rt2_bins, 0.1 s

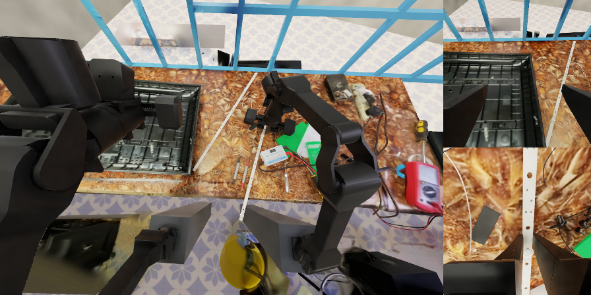R 426 -113 16, -4 1 -100, -25 -97 0, 9. L 354 230 281, 78 0 -63, -1 -100 -1, 86. Camera 156 47 561, 32 2 -95, 6 -100 -1

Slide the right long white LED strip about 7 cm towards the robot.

0 122 130 128 128 128 128 245 128 128 128 128 128 128 0
